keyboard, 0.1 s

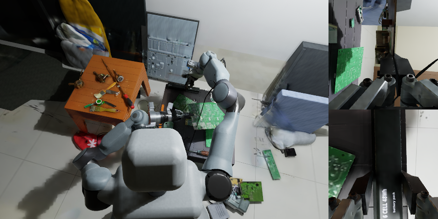R 156 1073 804, -33 94 5, 19 1 98, 36. L 167 941 518, 96 18 19, 18 -98 3, 2. Camera 1100, 1 86 51, 100 -1 0

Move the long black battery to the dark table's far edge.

R> f2 x36 L> d14 f9 w20 q1 x2
